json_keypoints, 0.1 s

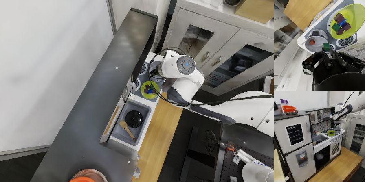R 774 -348 105, 32 -28 -90, 64 77 -1, 25. Camera 744 28 841, 11 -28 -95, -93 -36 0
{"arm": {"points": [734.8, -314.8, 213.4, 759.2, -365.3, 104.9, 787.8, -331.1, 104.6]}}

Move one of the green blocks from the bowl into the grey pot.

{"arm": {"points": [738.5, -352.5, 212.4, 777.0, -387.0, 103.7, 787.6, -369.5, 103.7]}}
